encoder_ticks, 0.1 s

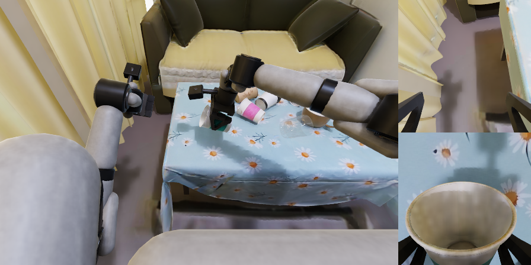R joints -53 21 -55 -93 -8 56 -66, 554 5 96, 7 25 -97, 100 -8 5, 69. L joints -4 19 5 -130 6 80 -4, 589 274 134, 74 11 -66, -4 -98 -21, 89. Torso joints 320. Base. Camera 64 59 534, 70 0 -71, 0 -100 0
1451,2285,1420,993,1954,2684,1300,69,2007,2264,2099,569,2113,2961,2003,89,320,0,0,2048

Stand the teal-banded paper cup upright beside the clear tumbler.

1501,2393,1465,885,2005,2664,1340,68,2007,2264,2099,569,2113,2961,2003,90,320,0,0,2048
